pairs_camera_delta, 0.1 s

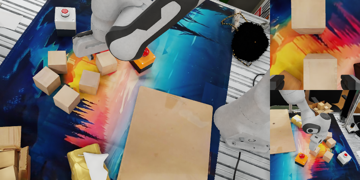R -109 -127 791, -18 46 87, 88 -33 35, 78. Camera 737, 17 -46 -87

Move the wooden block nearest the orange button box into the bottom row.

position x=+4 y=+8 z=+14
